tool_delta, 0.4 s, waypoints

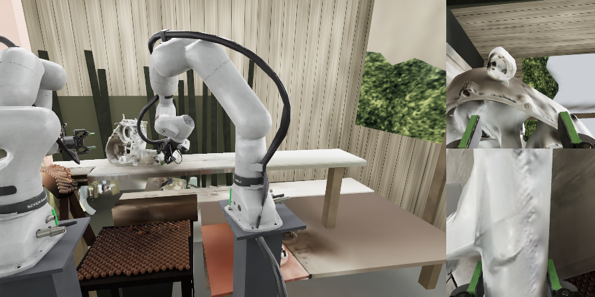R -358 393 1207, -57 71 42, 61 71 -36, 57. L -766 304 1291, 60 8 79, 8 -100 3, 76. Camera 453, 0 26 96, 100 0 0

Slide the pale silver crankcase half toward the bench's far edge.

R501489495503500501459 L500500500500500500500
